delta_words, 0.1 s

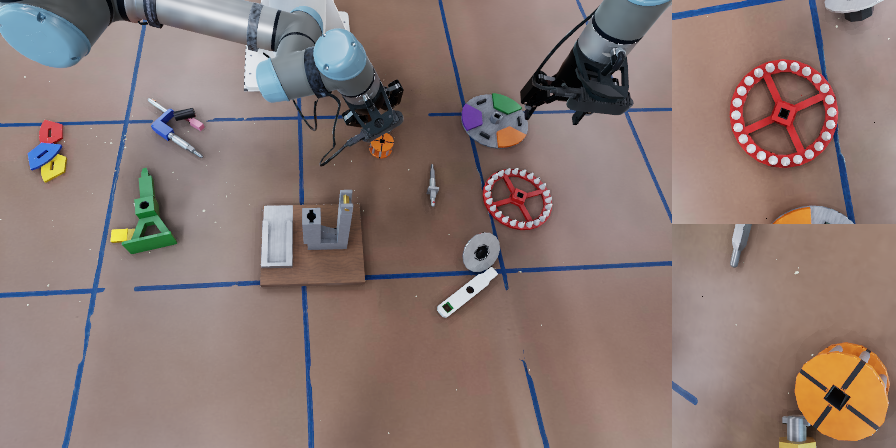R 136 767 639, 37 87 33, -83 47 -31, 38. L 438 639 537, 3 100 2, -99 2 13, 88. Camera 804, 4 90 43, 100 -4 0

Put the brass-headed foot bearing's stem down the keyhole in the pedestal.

R right 1 down 4 away 1 open 1 L right 0 close 1
